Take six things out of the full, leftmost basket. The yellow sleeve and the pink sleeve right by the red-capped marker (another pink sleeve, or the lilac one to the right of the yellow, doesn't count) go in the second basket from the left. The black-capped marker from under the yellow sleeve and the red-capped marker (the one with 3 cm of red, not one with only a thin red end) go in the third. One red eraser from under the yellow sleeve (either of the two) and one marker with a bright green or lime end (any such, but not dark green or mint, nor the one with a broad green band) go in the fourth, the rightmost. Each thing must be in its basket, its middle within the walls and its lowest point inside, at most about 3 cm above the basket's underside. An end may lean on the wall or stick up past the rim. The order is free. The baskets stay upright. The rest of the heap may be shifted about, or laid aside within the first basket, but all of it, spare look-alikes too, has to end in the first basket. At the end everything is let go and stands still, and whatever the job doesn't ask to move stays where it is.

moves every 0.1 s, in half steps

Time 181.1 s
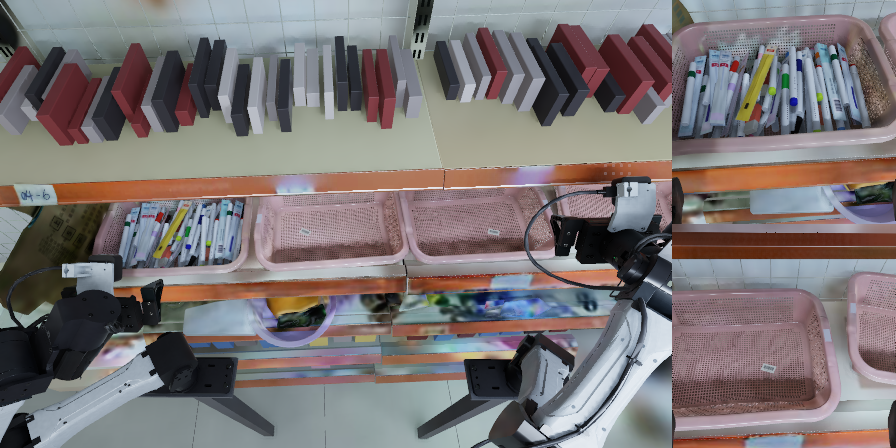C556 R603639344502552585600496500098 L406660325499553585600501500098

L503502500499496501466
L507504501500492503466
L513508507499488507481
L520512514497488509500
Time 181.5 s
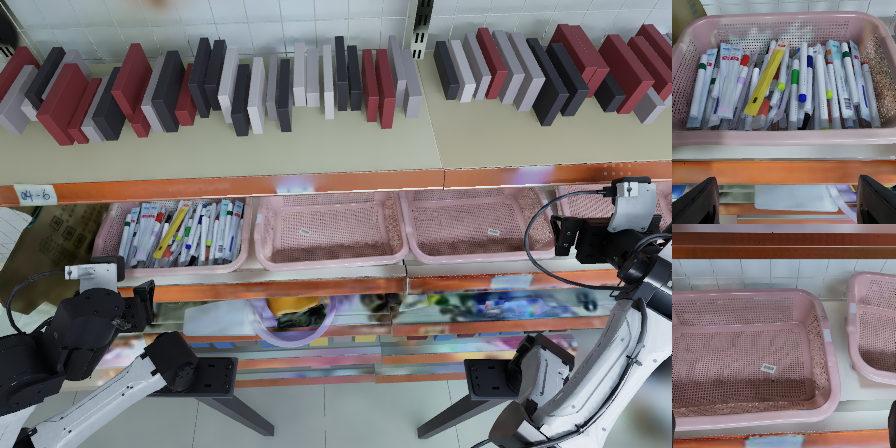C556 R603639344502552585600496500098 L406662325492554584600503508065

L526514522497492509500
L529514531496494510500
L527516541496498510500
L527514549496504510500
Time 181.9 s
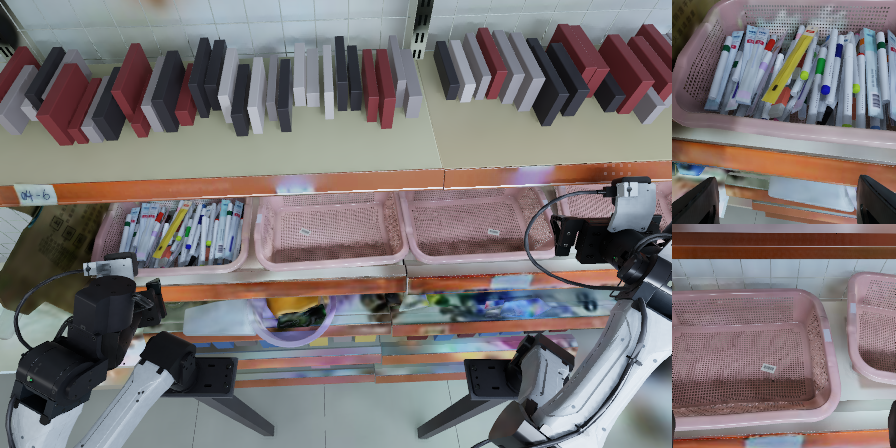C556 R603639344502552585600496500098 L407666327479558579598509520065

L525514558496512507500
L513516558496508504500
L496518558497506503500
L499514564499518501500
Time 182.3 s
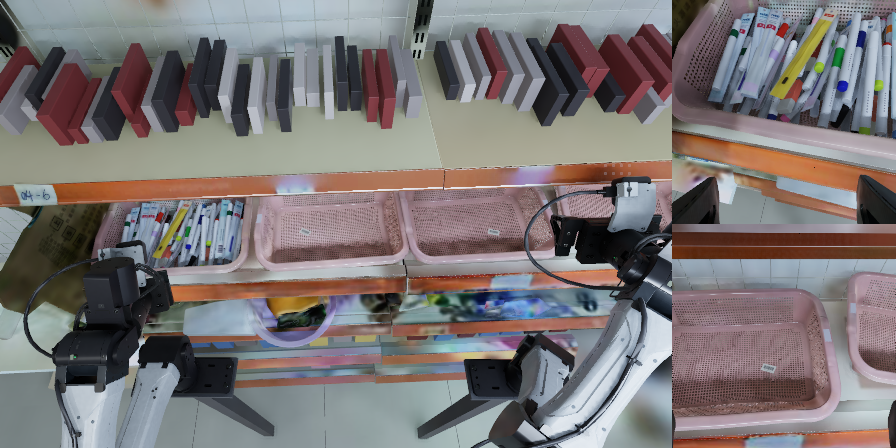C556 R603639344502552585600496500098 L404672333471563572595512528065

L504512571503532500500
L499510572504536499500
L484508568508534497500
L475504568511536497500
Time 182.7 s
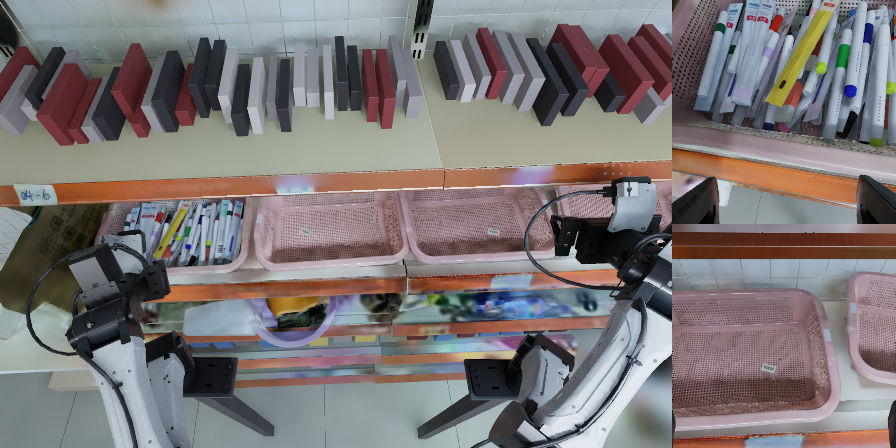C556 R603639344502552585600496500098 L400677340477568570597509523065

L465496567516540496500
L463490564518542496500
L472482554520538497500
L479472550521536501500
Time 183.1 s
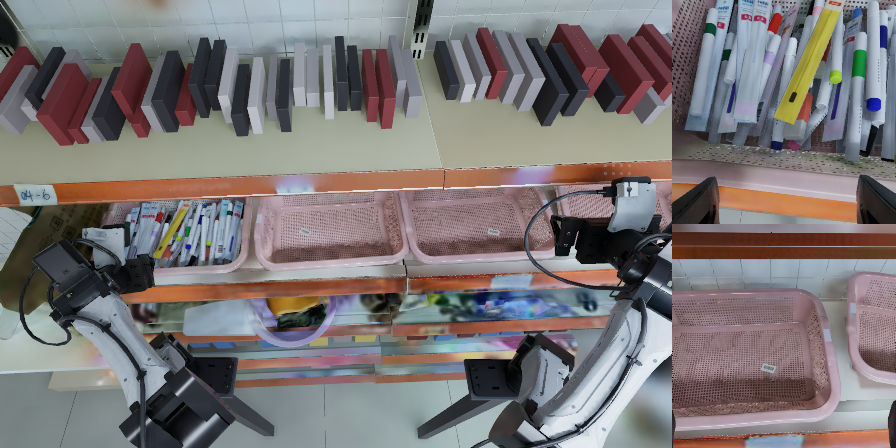C556 R603639344502552585600496500098 L392682346491570570599499513065

L482460547523532505500
L478456543521528507500
L478460537518522507500
L483466528516518507500
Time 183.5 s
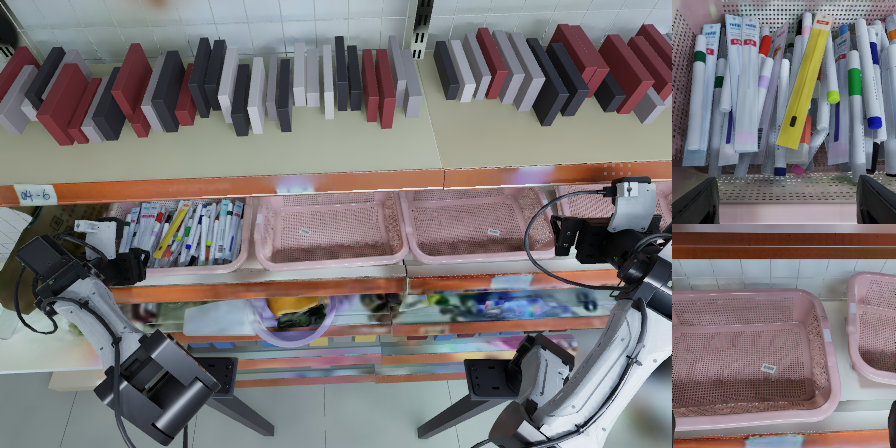C556 R603639344502552585600496500098 L389681351500568573600497504065

L488470524514516505500
L488468524514514505500
L485470524511514506500
L486472523511514506500
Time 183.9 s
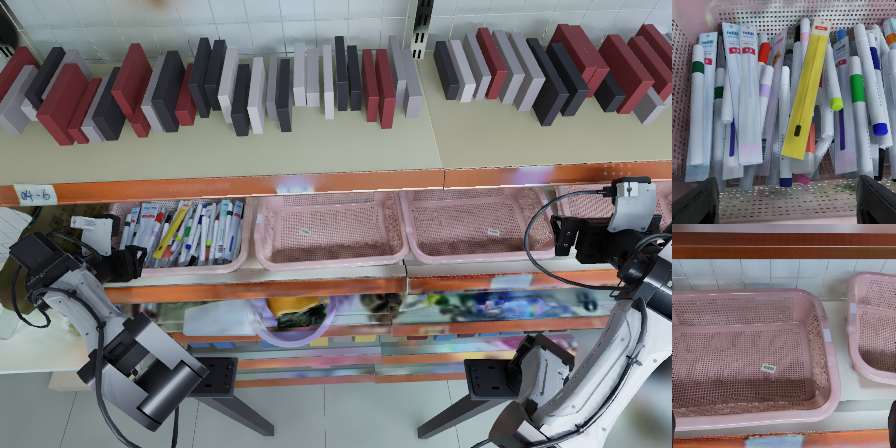C556 R603639344502552585600496500098 L386681353503567574600496499065

L489472520511512506500
L493472516511510506500
L497472511510508504500
L497474511510506504500
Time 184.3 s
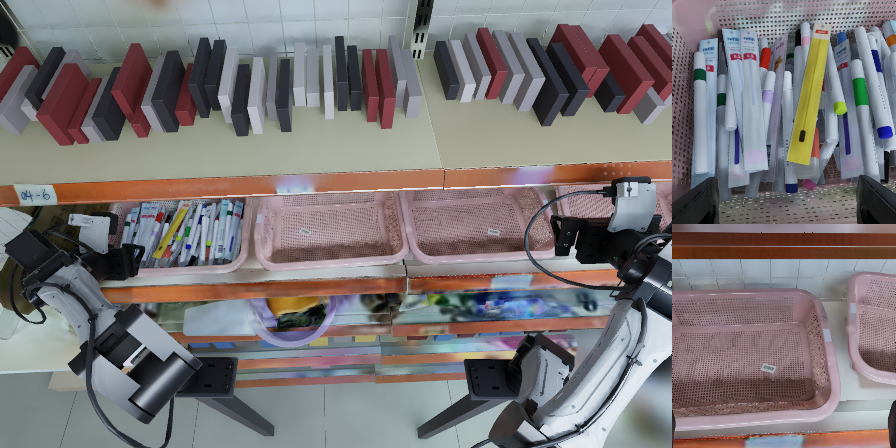C556 R603639344502552585600496500098 L385681354505567574600497497065

L499474510510504504500
L500476508509504503500
L500478508509504503500
L500484506506504503500
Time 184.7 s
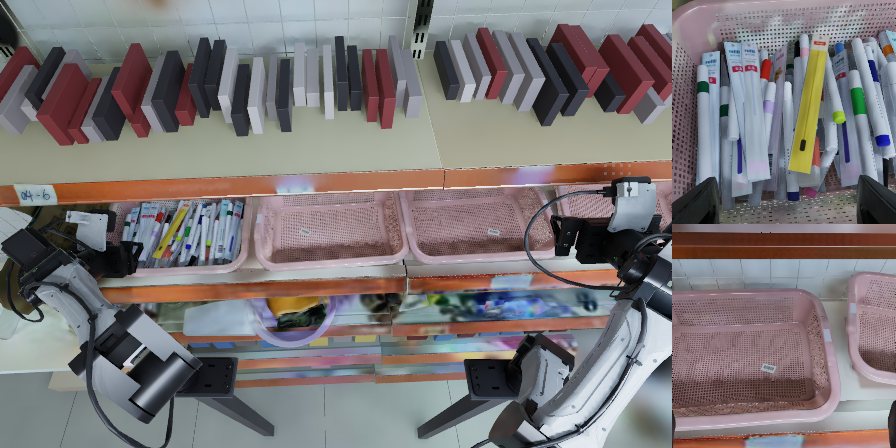C556 R603639344502552585600496500098 L385678355505565576600498495065

L500492503
hold
hold
hold
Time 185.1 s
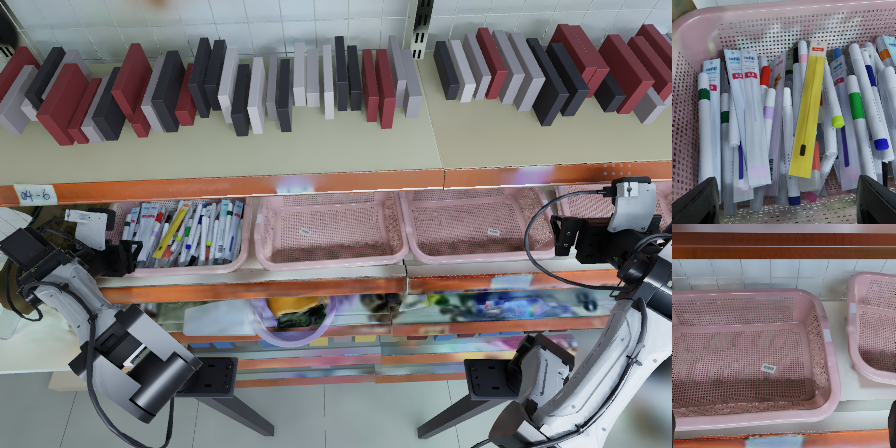C556 R603639344502552585600496500098 L385678356506564577600498494065

hold
R484514493500500506500 L503506503497500500463
R467528488500500514500 L506508508494502503463
R450548485502500524500 L506512511492502503480
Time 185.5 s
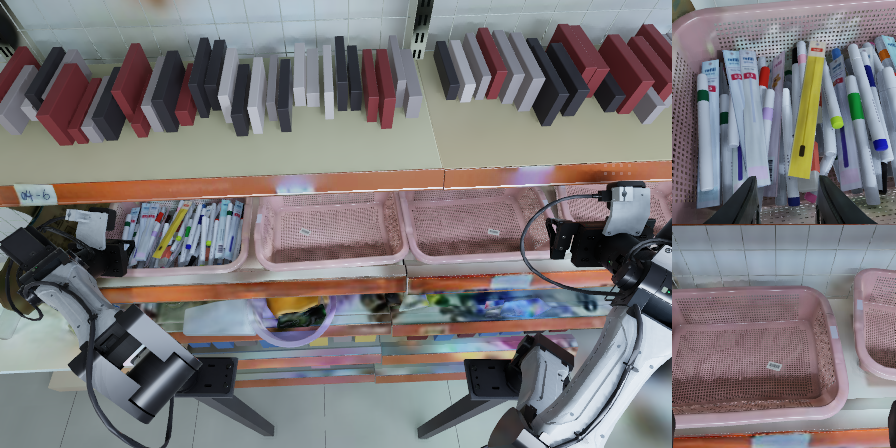C556 R600641343499552585600499502098 L386678356506564577600499493028

R442558485502498533500 L504514513490502504500
R453552491500502531500 L499514510490500504500
R456552499499500535500 L496514510490498504500
R453550508498498540500 L496514510490498504500
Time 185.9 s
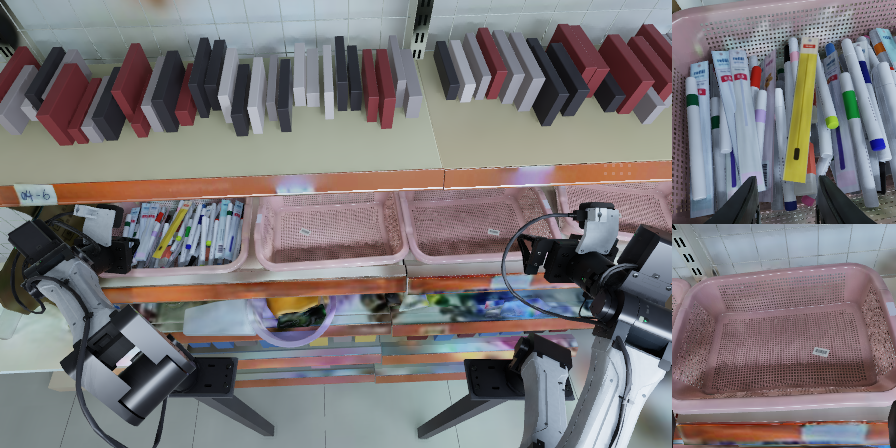C556 R592650341488552585599512506098 L387679358508566575599500490028

R465542510499500535500 L497514509490498504500
R459538516498496537460 L499516513487498504500
R452536523499492538460 L500518517486500506500
R461526520499492530466 L497516514487498504500
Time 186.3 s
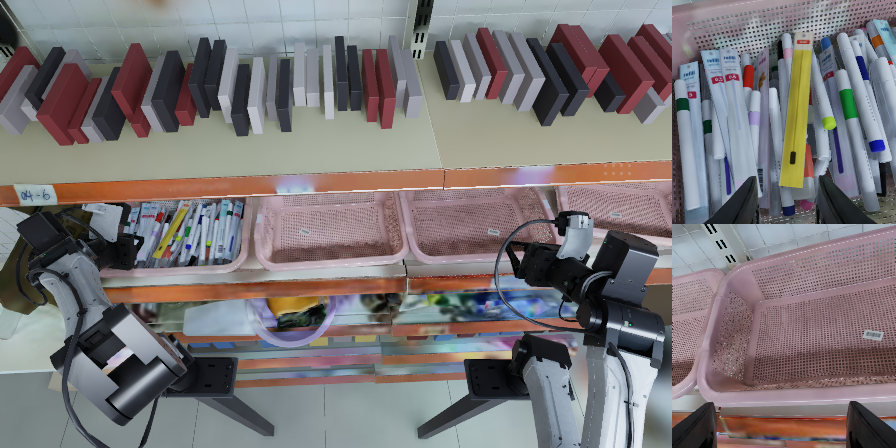C556 R583660343471552581594533512057 L389680360509569572599502486028

R455524523498490531486 L496518513487498504500
R447516529498488534493 L497518514486498506500
R454516525498488528500 L499516513489498506500
R447518526492488531500 L499518513487498507500
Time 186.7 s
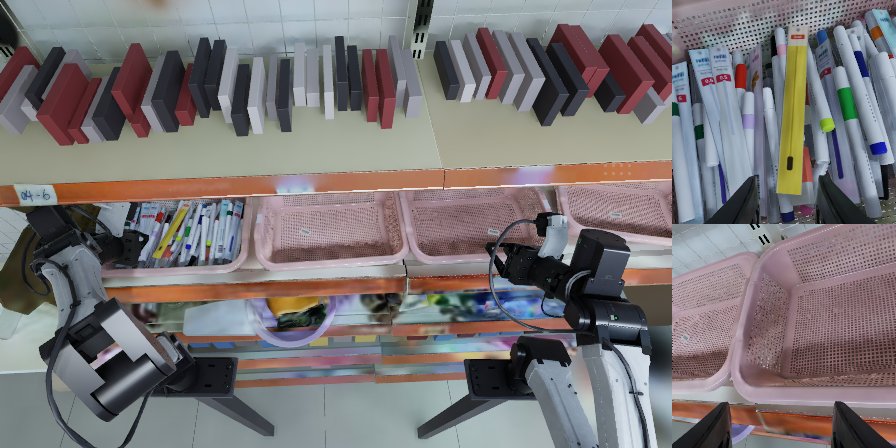C556 R576665346458550576587546517047 L390682362509573568598503483028

R440516530491486533500 L497518514487498507500
R444514526492486528500 L497518514487498507500
R440514528489486528500 L496518513487498507500
R433508532490488530500 L496518513487498507500
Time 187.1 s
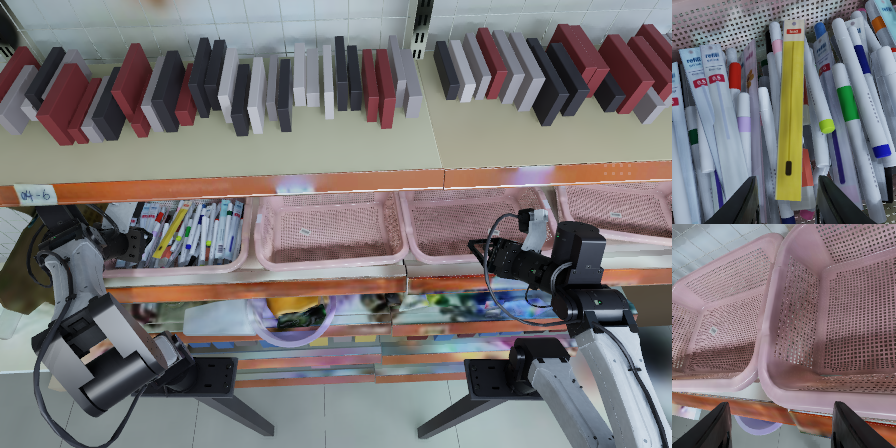C556 R567670349446549568579559520047 L391684365509576565598505480028

R432506529492486528500 L496518513489498506500
R430506532489490528500 L497518514489498506500
R427498535489492528500 L497518514489498506500
R418496535489490528500 L499518516487498507500
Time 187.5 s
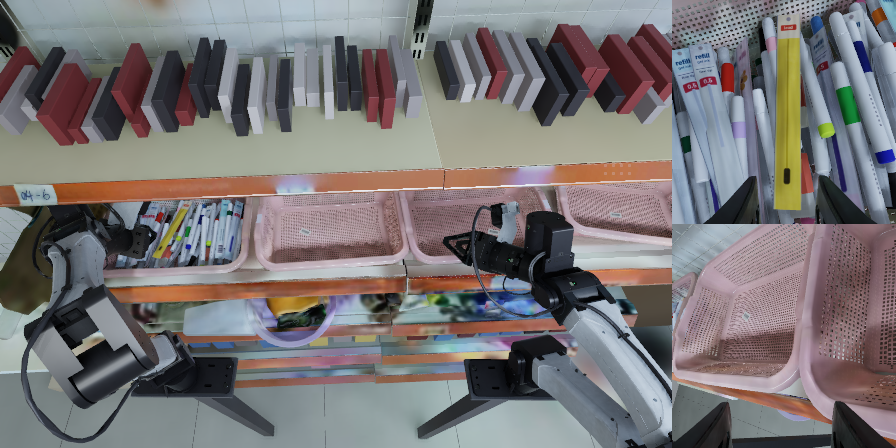C556 R557673352435548559570569520047 L391686367510578562597506477028

R418498541489496526500 L497518514487498507500
R420494545490502524500 L497520514487498507500
R416490546490504524500 L496520513487496507500
R444480540497508520500 L496516510489496506500
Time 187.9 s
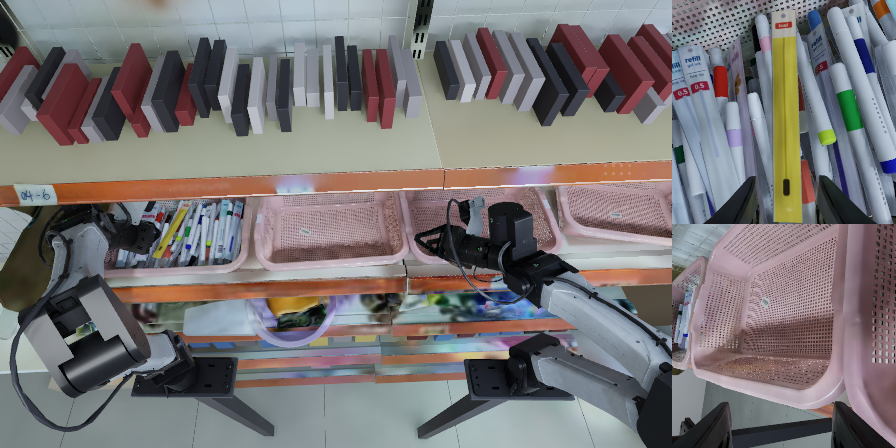C556 R543678357428549549562577514047 L392688369509581558596507474028

R443468545502512521500 L496516507490494504500
R436460552503514523500 L493516507492494503500
R419464555500514523500 L496522507490494504500
R440464547502514518500 L496518507492494503500
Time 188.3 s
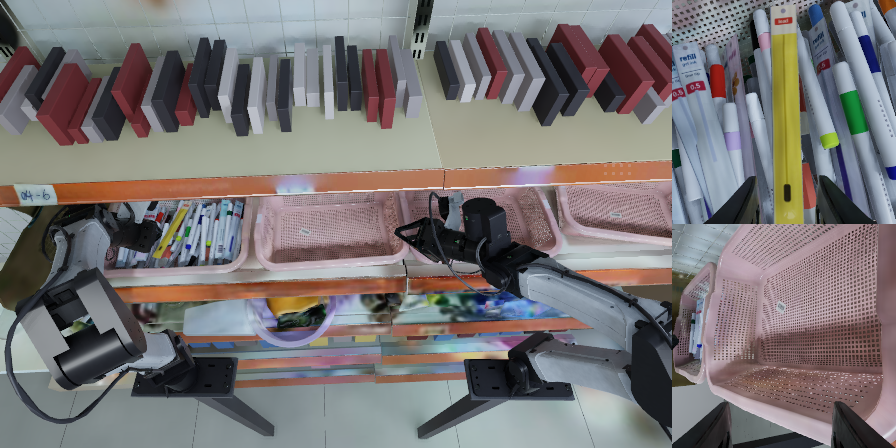C556 R531679362426547548557582507047 L393690370509583555596507474028

R443460547505518521500 L496518507492494503500
R445458547505520521500 L494516509492494503500
R440464545503518520500 L496516507493494504500
R448466542503518520500 L496516507493494504500
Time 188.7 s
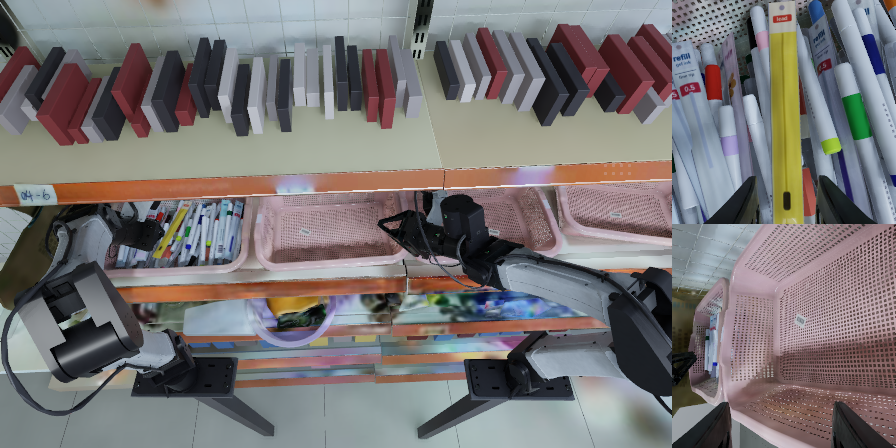C556 R523679366426543552552586502047 L393691372509584553596507473028

R461464537506516517500 L496514504494494503500
R466466532504514516500 L496516504492494503500
R471468527506512514500 L496516504492494503500
R472470523504510513500 L496516504493496504500
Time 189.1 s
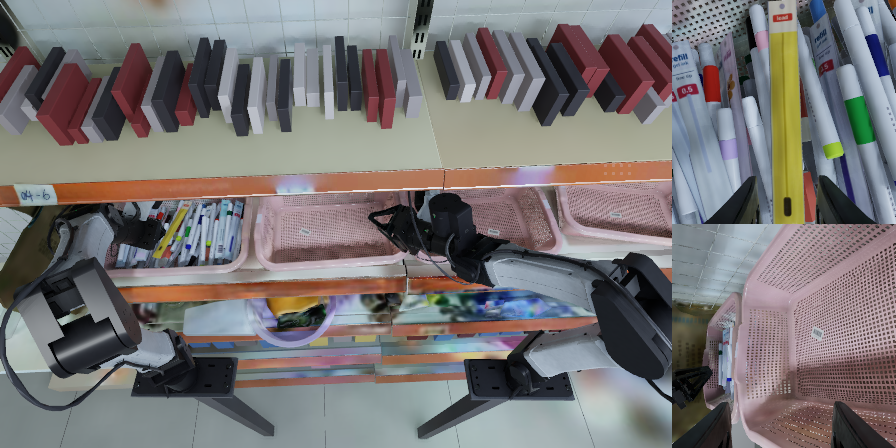C556 R518677369427540555547588499047 L393692373508585552596507473028

R476474522506510511500 L494516503494494503500
R476474522504510510500 L494514503494494503500
R475474520504510510500 L497516503493496502500
R475474520504508510500 L497516503492496503500
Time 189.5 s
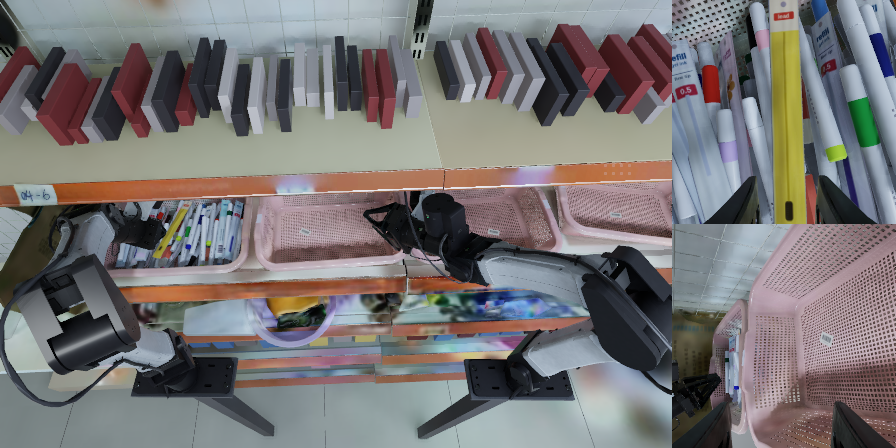C556 R516677371427538557545589497047 L393693373508586551596507473028

R482476516506506508500 L497514503494496503500
R489478514506506506500 L497510500494494503500
R492478511506504506500 L496510499494494503500
R490480510504504504500 L497510497494494503500
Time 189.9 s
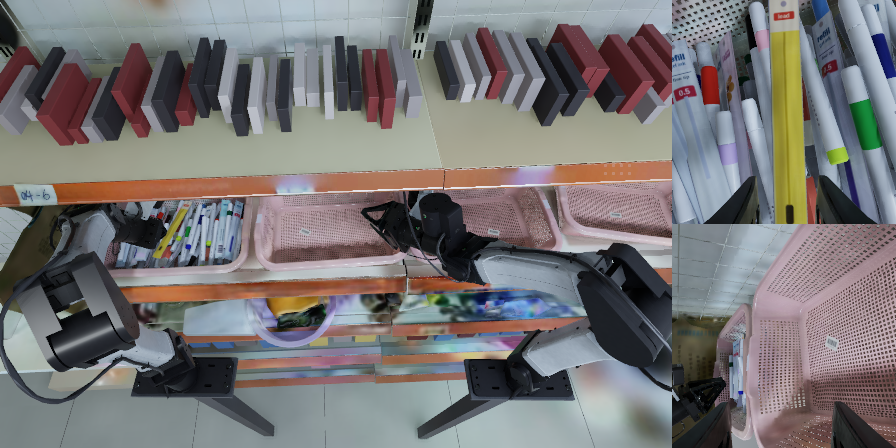C556 R515677371428537558543590496047 L393693373508586551596507473028

R490480510504502504500 L497510497494496503500
R492480509504502504500 L499508499496496501500
R493484507 L499506499
R496492504 L499504499
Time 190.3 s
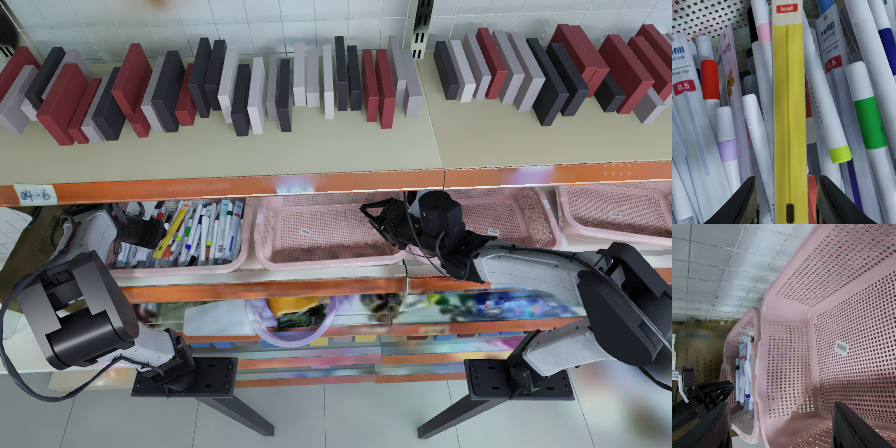C556 R514674372428535559542591498047 L392694373506587549596507475028

R499498501
hold
hold
hold
L504518510501502493500
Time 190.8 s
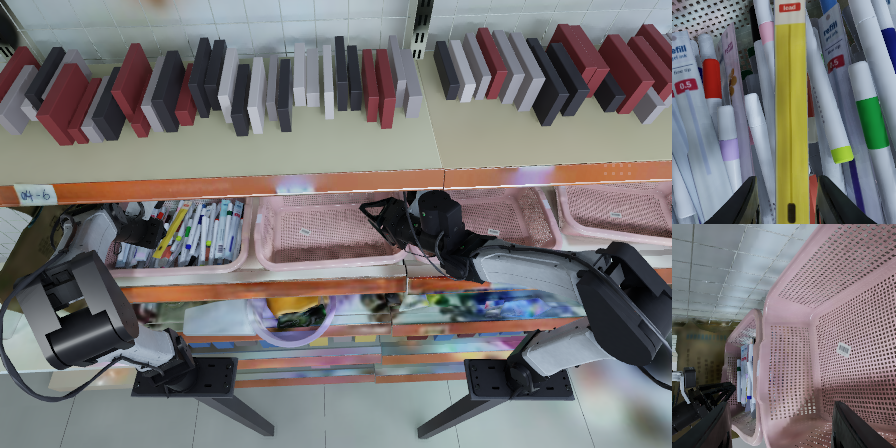C556 R514674373428535560542591498047 L392694373506587549597508475028

L506534520504502487500
L509550528504502487500
L513554530506502489500
L513546527506502491500
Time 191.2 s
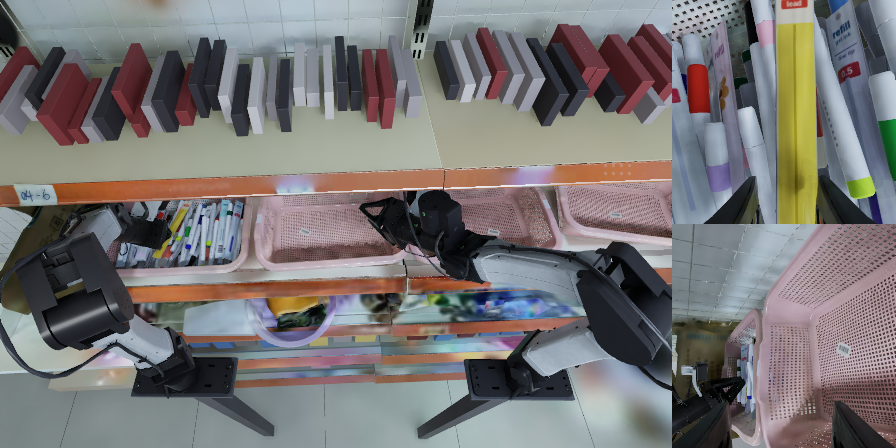C556 R514674373428535560542591498047 L392702377509587549597504475028

L514534522506502494500
L510518515504502496500
L510510507
L508506500
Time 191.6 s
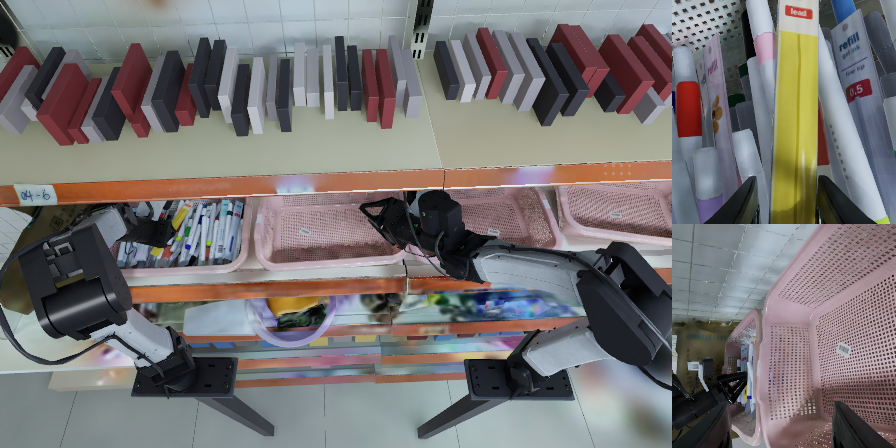C556 R514674373428535560542591498047 L393704380509586550597504475028

L510506496
L510506496
L511506494
L510506493500502494472
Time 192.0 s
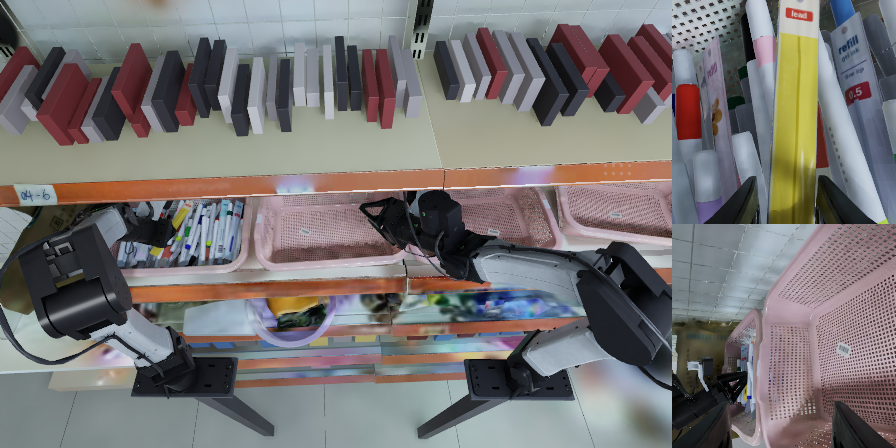C556 R514674373428535560542591498047 L393704380510586551597503475024

L508506494500502497472
L503504497501500499482
L501502499500500500482
L500500497500500500482
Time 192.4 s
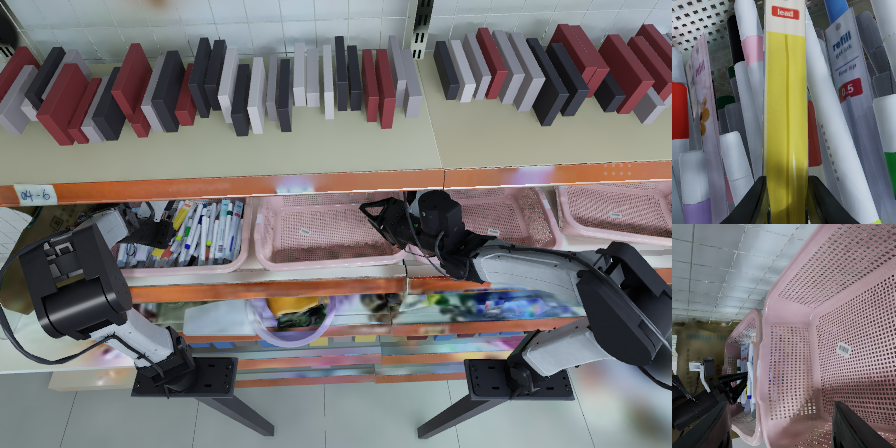C556 R514674373428535560542591498047 L394705380511585551597502474019

L500482492
L500464486
L525442477506500500490
L549422475513500501490
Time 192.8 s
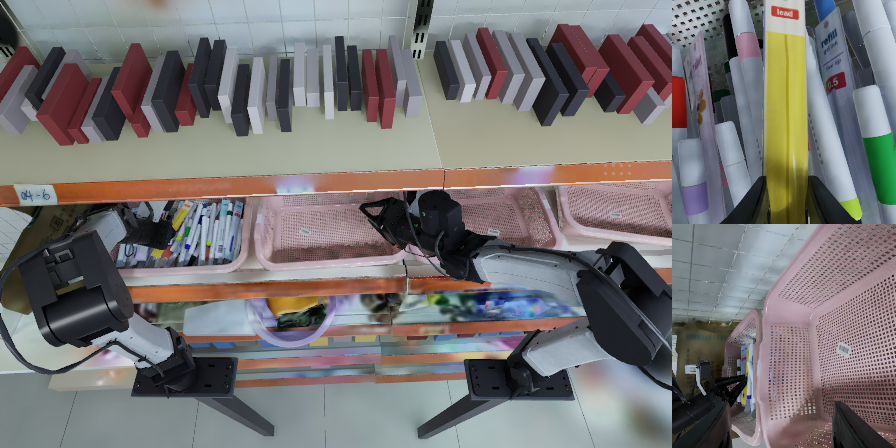C556 R514674373428535560542591498047 L396701378511585552597503474019

L565424479518500507490
L568446479516500510490
L552470481509496511490
L532480487507492513490
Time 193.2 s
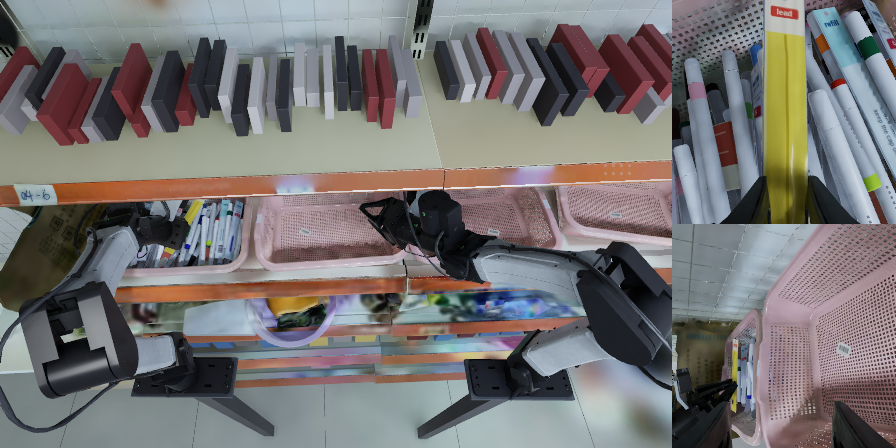C556 R514674373428535560542591498047 L408692375512580559595508470019

L513482493506490511490
L506482497507490513490
L503480500507490513490
L506480500509492511490
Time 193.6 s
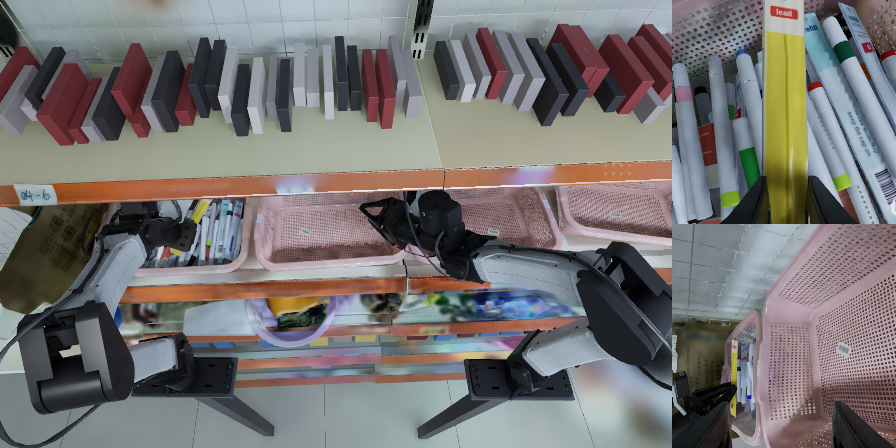C556 R514674373428535560542591498047 L413690374508579561595512471019

L501480501509492511490
L499480501509492511490
L500480503509492511490
L500480503510492510490
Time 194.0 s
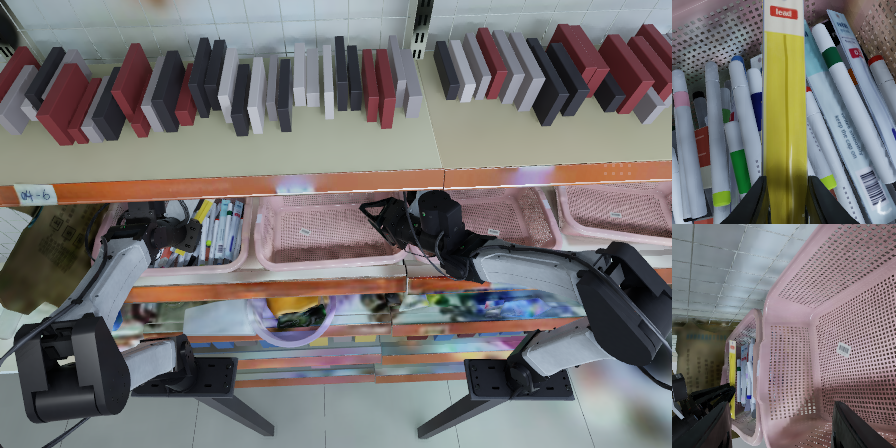C556 R514674373428535560542591498047 L415689373506578562594516471019

L497480503509492508490
L492484506507492507490
L487486507507494507490
L487488507506494506490
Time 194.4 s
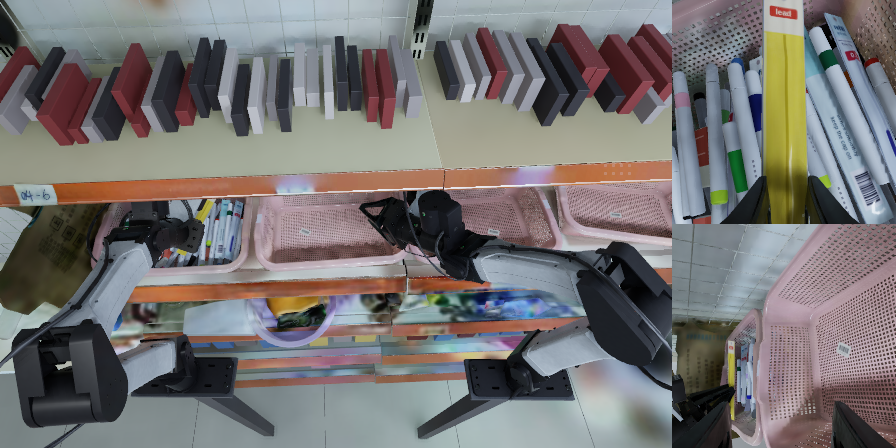C556 R514674373428535560542591498047 L416689373504578563595517472019

L489486506506496506490
L489486506506496506490
L490486507506496506490
L493488507506498503490
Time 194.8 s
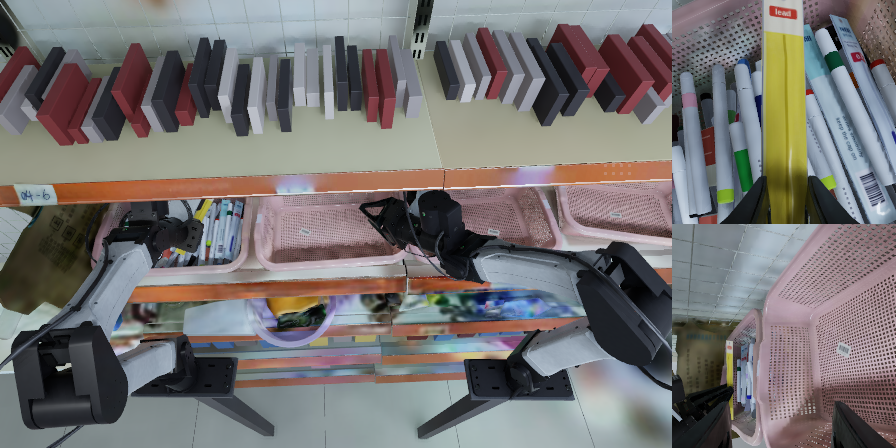C556 R514674373428535560542591498047 L415688373503577564595519474019

L497492506
L499494504
L500496503
hold
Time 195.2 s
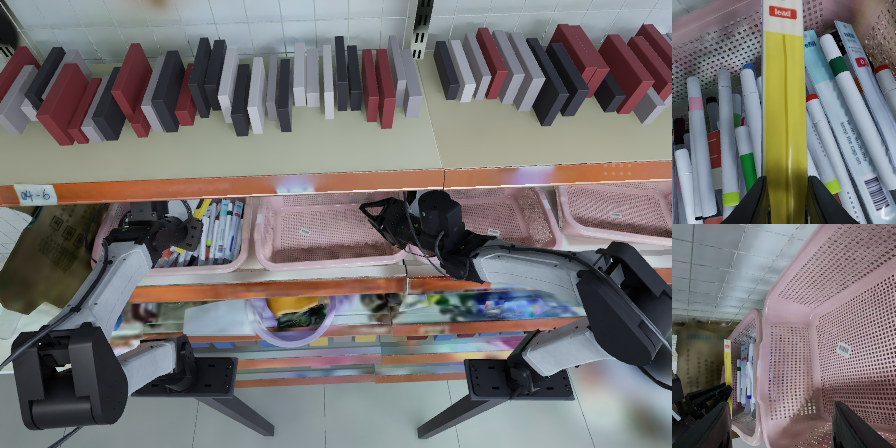C556 R514674373428535560542591498047 L415687374502576565595519474019

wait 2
L528490502503498500490
L557482502506496497490
L554482502506496497490
L554478505507490496490
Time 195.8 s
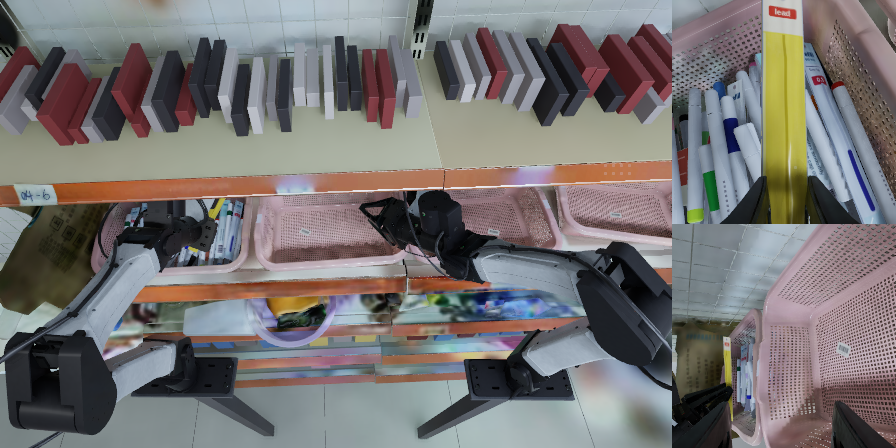C556 R514674373428535560542591498047 L424686373505575566594519472019

L555478506508486497490
L572472509508488497490
L552472509508488497490
L545476514508482497490
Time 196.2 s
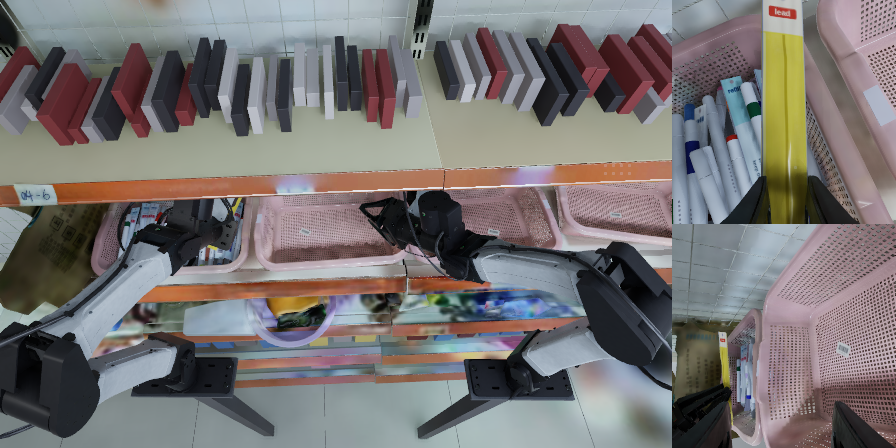C556 R514674373428535560542591498047 L435683373505572569594519473019

L552484512506480497490
L571486513506482497490
L552484512506484497490
L548490514504480499490
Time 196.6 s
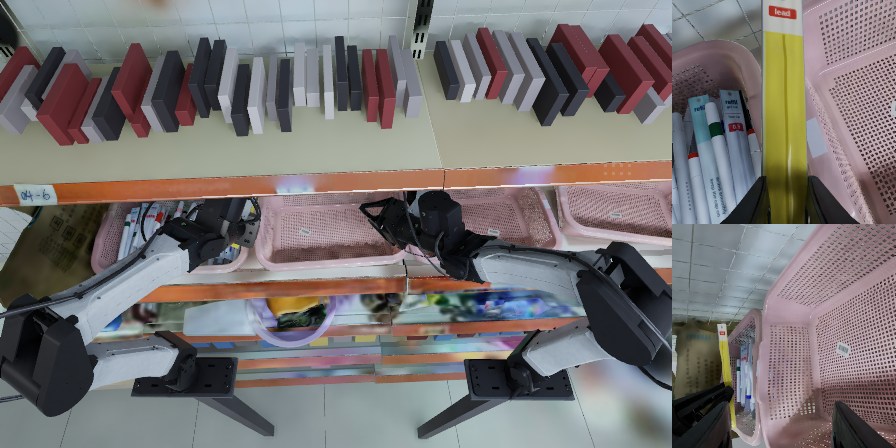C556 R514674373428535560542591498047 L447681374504571570595518476019

L554496516503480500490
L571502516500480500490
L551504511499484501490
L543514508497480500490
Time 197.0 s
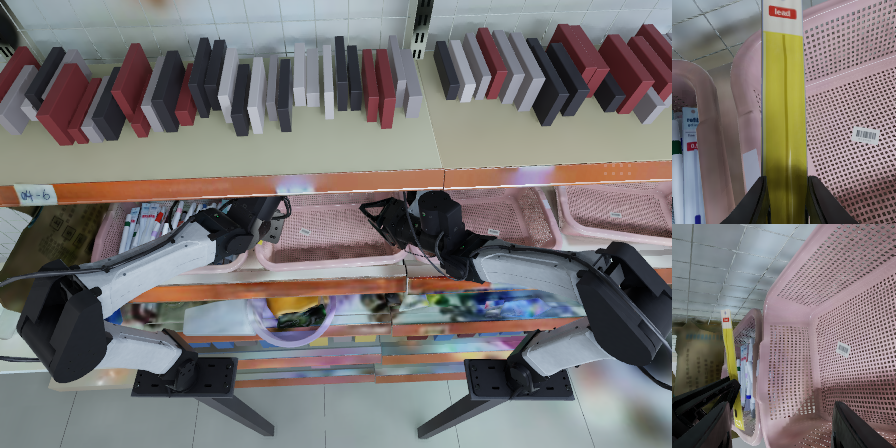C556 R514674373428535560542591498047 L459681376502570571597517481019

L545526508493480499490
L557536508489480500490
L554554502484482496490
L542566499481480490490
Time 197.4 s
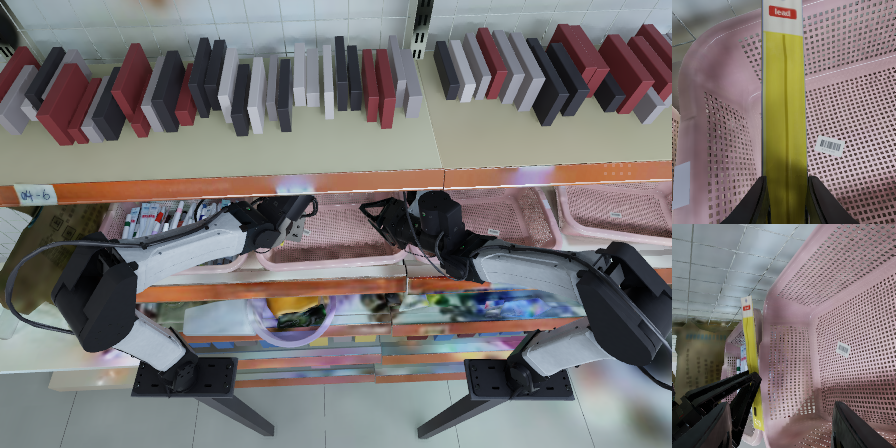C556 R514674373428535560542591498047 L469687378500574567598513486019

L523556497486482492490
L521560495484486487490
L525562494484488482490
L531574494481488479490
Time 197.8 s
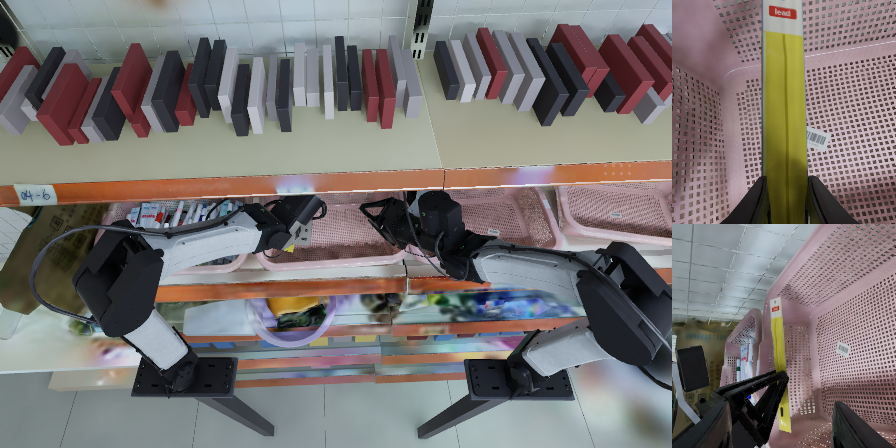C556 R514674373428535560542591498047 L473695378500578562600505493019

L530588493477490478490
L525592488476490479490
L521590487476490479490
L511566489481492488490
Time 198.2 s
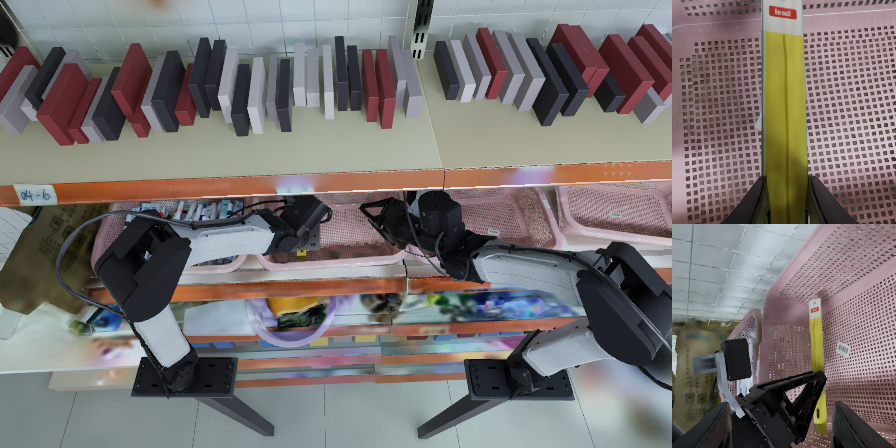C556 R514674373428535560542591498047 L478705377507583555600494497019

L501546490487494493490
L496528490491496497514
L491524492493498502510
L489526489493498504508
